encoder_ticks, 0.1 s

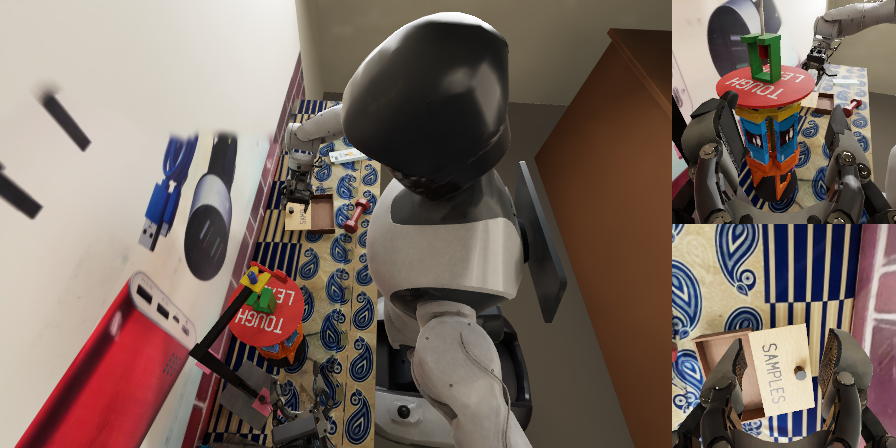R joints -26 -9 20 -107 -45 -57 26, 365 -287 162, 12 48 -87, 99 0 13, 64. L joints -4 21 31 -119 56 -44 59, 256 254 374, 37 -92 16, -93 -37 0, 68. Camera 168 380 1055, 5 -57 -82, -100 -9 0
1748,1944,2279,836,1533,1398,2347,64,2001,2292,2403,690,2686,1542,2717,68

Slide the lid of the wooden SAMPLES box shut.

2154,1906,1835,905,1488,1396,2272,64,2001,2292,2403,690,2686,1542,2717,68
